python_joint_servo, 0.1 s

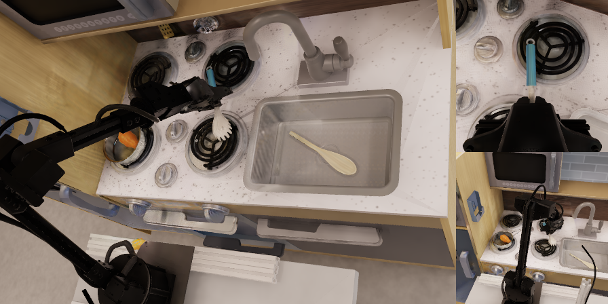R joints -19 16 27 45 31 -76, 351 -64 124, 44 20 -88, 37 -93 -3, 9. Camera -7 -500 767, 32 49 -81, 17 -87 -46
arm.servo_j([-0.329, 0.282, 0.472, 0.779, 0.543, -1.329])
arm.gripper.move(0.009)

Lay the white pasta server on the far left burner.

arm.servo_j([-0.328, 0.278, 0.466, 0.781, 0.549, -1.330])
arm.gripper.move(0.000)
